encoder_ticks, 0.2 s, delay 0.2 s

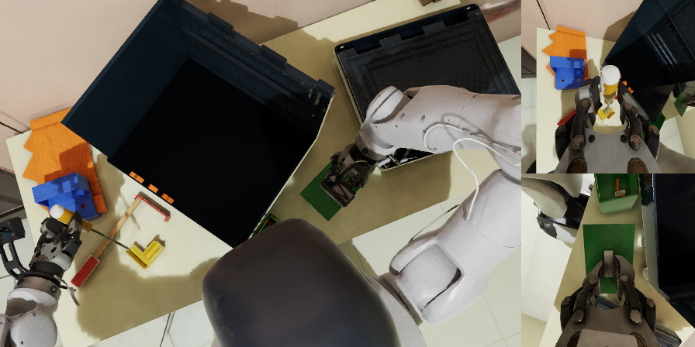R joints -103 60 73 -127 -47 -31 -31, 230 -242 138, -16 51 -85, 96 27 -2, 15. L joints -95 -40 111 -127 -45 -14 4, 430 281 257, 70 -46 -55, -26 -87 41, 26. Camera 169 -7 1166, 16 -10 -98, -51 -86 0
881,2735,2884,600,1518,1695,1694,15,971,1598,3315,606,1534,1890,2094,26

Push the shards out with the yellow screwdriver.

881,2735,2884,600,1518,1695,1694,0,1210,1669,3071,735,1820,1832,2236,0
